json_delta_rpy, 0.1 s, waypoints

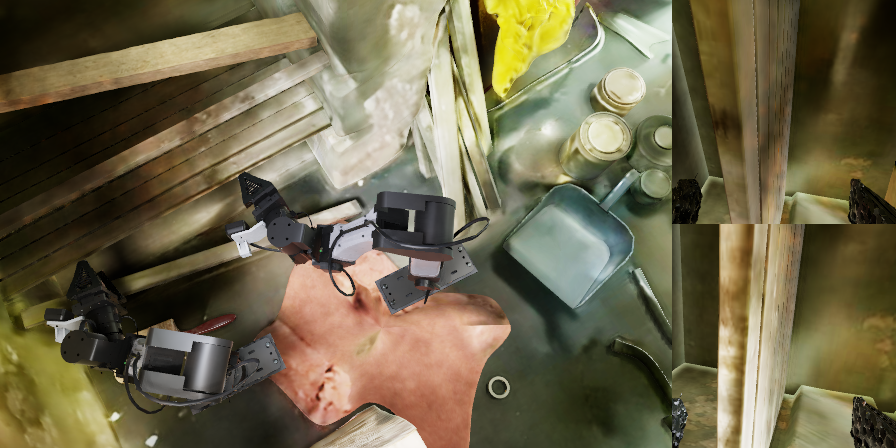R 309 30 320, 96 20 -19, 17 10 98, 83. L 286 381 322, 98 -8 -15, 16 4 99, 72. Camera -135 56 1498, 24 -12 -96, -45 -90 0

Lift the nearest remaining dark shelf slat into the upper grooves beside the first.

{"right": {"position": {"x": 19.0, "y": 4.6, "z": -26.9}, "rotation": {"roll": 5.7, "pitch": -1.2, "yaw": -1.2}}, "left": {"position": {"x": 23.6, "y": 4.8, "z": -18.7}, "rotation": {"roll": 4.4, "pitch": -2.2, "yaw": 0.1}, "grip": 0.77}}
